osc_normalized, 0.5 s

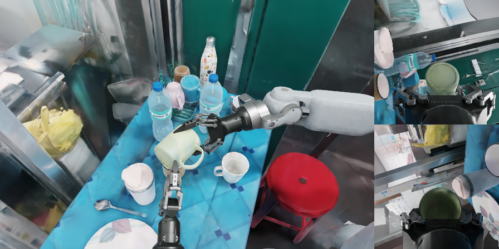R 474 -8 252, 44 88 -19, -37 -1 -93, 80. L 440 58 247, 70 -70 14, -25 -5 97, 102. Camera 209 239 780, 44 -45 -78, -71 -70 0

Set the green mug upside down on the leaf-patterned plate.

[0.000, -0.003, 0.000, -0.003, 0.002, -0.001, 0.23, 0.182, -0.182, 0.041, -0.002, 0.001, 0.003, -0.91]
